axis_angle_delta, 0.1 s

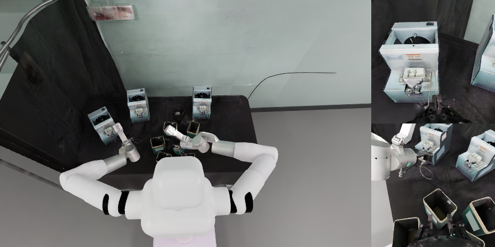R 377 73 182, 32 74 -59, 92 -39 2, 28. L 478 378 92, 72 50 -48, 57 -82 0, 2. Camera -128 -20 1319, 48 -2 -88, -1 -100 1

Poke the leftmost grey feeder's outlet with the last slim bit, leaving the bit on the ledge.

right position: 0.0 0.0 0.0; rotation: 0.06 -0.74 -0.67 0.1; gripper: 3.0
left position: 0.0 0.0 -0.8; rotation: 0.53 0.55 -0.65 0.1; gripper: 0.0
